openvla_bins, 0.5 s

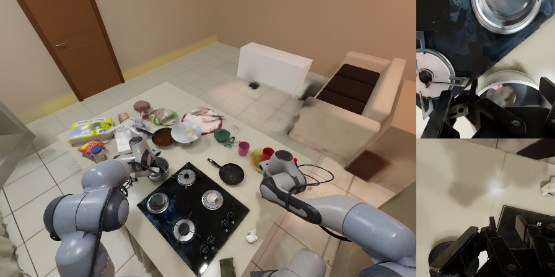R 308 302 994, 0 68 73, -45 65 -61, 35. L -335 241 1170, 9 68 73, -99 15 -1, 88. Camera 1139, 0 -68 -73

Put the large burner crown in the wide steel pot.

128 128 128 128 128 128 101 139 178 93 124 86 99 254
